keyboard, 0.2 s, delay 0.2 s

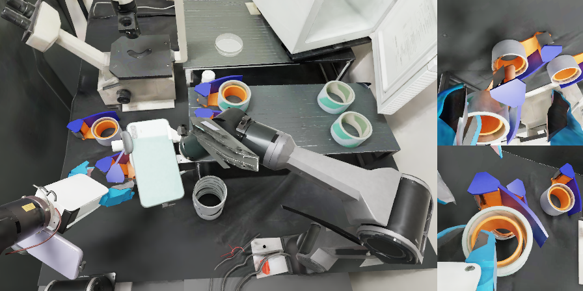R -131 568 225, -60 79 10, -24 -30 92, 17. L -219 557 199, 14 81 56, -90 -13 42, 82. Camera 714, 6 88 47, 100 -7 0

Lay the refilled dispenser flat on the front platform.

R> d23 r31 w20 i7 e3 l2 x17 L> a17 f17 w17 k5 e5 j6
